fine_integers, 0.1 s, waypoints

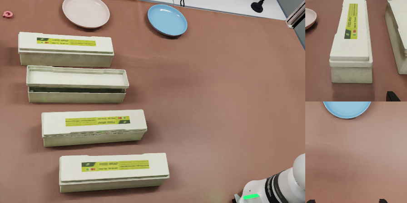R 590 -454 422, 7 6 -100, 18 -98 -4, 71. L 597 368 113, 5 -87 -49, -100 -6 0, 89. Camera -113 183 892, 48 -36 -80, -17 -93 32
59030,-45441,42246,-30754,-2784,-1162,7133,59747,36814,11333,16294,-15425,9544,8900

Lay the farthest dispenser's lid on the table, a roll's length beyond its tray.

58530,-38646,38849,-29733,-5536,-1977,7194,59750,36120,10387,16319,-15473,9450,8900
